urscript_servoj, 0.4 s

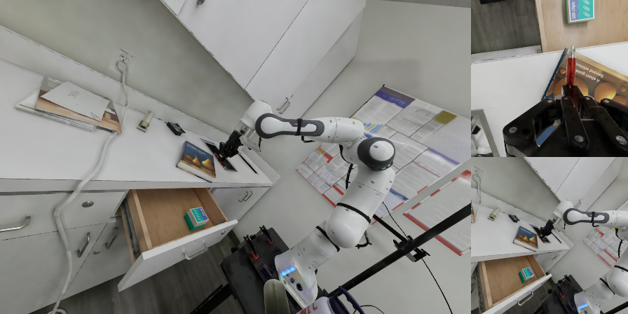R joints -4 15 24 -113 -7 125 32, 559 197 120, -3 1 -100, 16 99 0, 11. Camera 156 789 374, 49 -83 -26, -59 -54 61
servoj([-0.0673, 0.2542, 0.4236, -1.9748, -0.1157, 2.1842, 0.5606])
rq_move(224)

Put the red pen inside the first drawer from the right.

servoj([0.0027, 0.1811, 0.4589, -2.0751, -0.1165, 2.2343, 0.7113])
rq_move(255)
